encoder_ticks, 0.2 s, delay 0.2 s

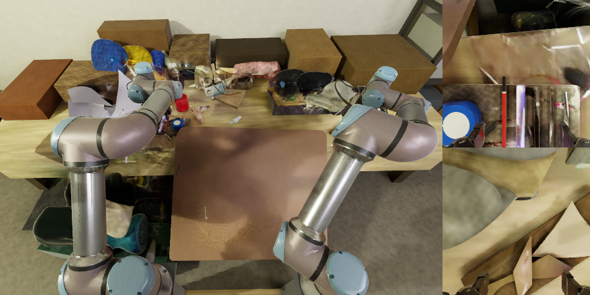R joints 54 -43 60 -113 -86 145, 741 -660 77, 10 0 -99, -1 -100 -1, 88. L joints 86 -44 61 -106 -90 2, 784 383 82, 0 0 -100, 10 100 0, 88. Camera -108 36 922, 63 1 -78, -1 -100 -2
2661,1562,2734,766,1066,3699,88,3024,1542,2744,841,1026,2073,88

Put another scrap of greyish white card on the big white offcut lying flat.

2661,1562,2734,766,1066,3699,88,2936,1603,2648,836,1017,2115,87
